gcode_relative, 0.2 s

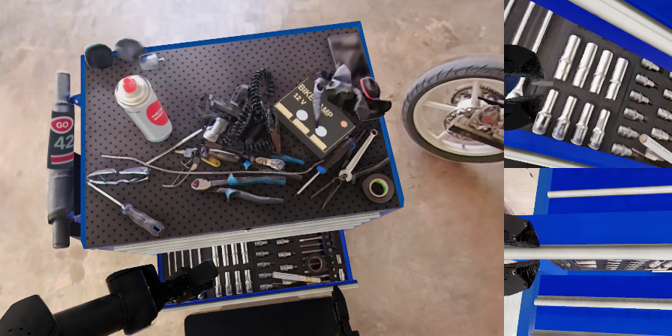R 217 -227 -356, 96 1 -27, 27 -1 96, 15. L 306 141 -375, 12 -35 -93, -94 -34 1, 20. Camera 308 -14 761, 27 -2 -96, -13 -99 -2

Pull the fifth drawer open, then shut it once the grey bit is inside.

T1 G91 G1 X0.0 Y0.0 Z0.0 A0.0 B0.0 C0.0 S0.0
T2 G91 G1 X-3.8 Y-0.8 Z41.7 A0.0 B0.0 C0.0 S20.2
